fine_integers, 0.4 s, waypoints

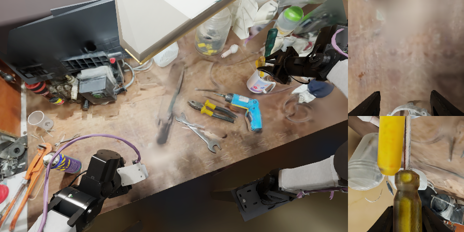R 385 -449 213, 73 27 -63, -62 64 -45, 26. L 226 121 84, 34 -27 -90, -93 0 -36, 48. Camera 97 -9 700, 39 -14 -91, -34 -94 0
38516,-44878,21256,-10530,19950,-1455,2598,22565,12133,8397,-20727,21681,-6780,4815

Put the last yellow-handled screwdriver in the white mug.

37889,-46296,18298,-10267,20861,-1531,0,22549,12125,8396,-20729,21675,-6796,4826
